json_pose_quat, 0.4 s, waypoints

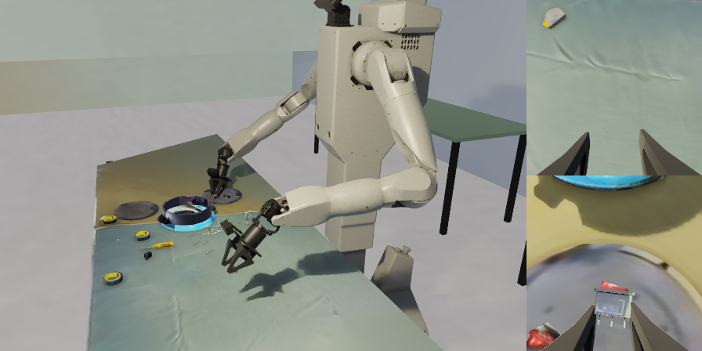R 505 -445 23, 37 48 -80, 79 -62 -1, 28. L 599 459 165, 71 13 -69, 17 -99 -1, 41. Base. Camera 796 1673 898, -23 -91 -34, -97 24 0
{"right": {"position": [0.505, -0.445, 0.023], "rotation": [0.145, -0.852, -0.414, -0.285], "gripper": 0.028}, "left": {"position": [0.599, 0.459, 0.165], "rotation": [0.037, -0.916, -0.077, -0.391], "gripper": 0.041}, "base": [0.000, 0.000, 0.000]}

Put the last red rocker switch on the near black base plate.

{"right": {"position": [0.506, -0.447, 0.025], "rotation": [0.144, -0.852, -0.414, -0.285], "gripper": 0.045}, "left": {"gripper": 0.042}}
